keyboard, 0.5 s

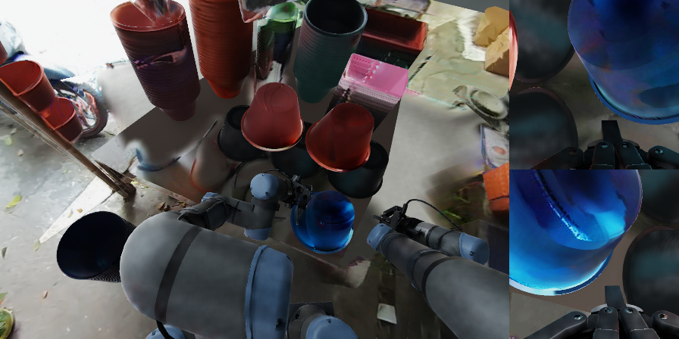R 484 836 245, -27 81 52, 29 -45 85, 0. L 196 836 342, 53 81 26, -28 45 -85, 0. Camera 1070, 2 88 47, 100 -2 0

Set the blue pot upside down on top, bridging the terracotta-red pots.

R> a8 f55 w1 L> d8 f55 s4 x1
